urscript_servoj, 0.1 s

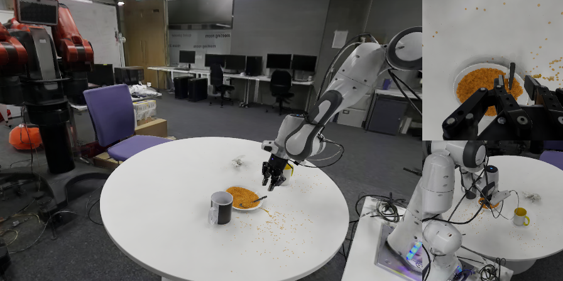R joints -12 19 13 -142 10 171 -75, 517 23 84, 18 10 -98, -89 43 -12, 38. Camera 176 876 659, 57 -73 -38, -78 -63 3
servoj([-0.2117, 0.3293, 0.2353, -2.4826, 0.1765, 2.9887, -1.3060])
rq_move(145)

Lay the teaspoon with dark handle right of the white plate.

servoj([-0.1990, 0.3938, 0.2215, -2.4658, 0.1620, 3.0354, -1.3004])
rq_move(143)
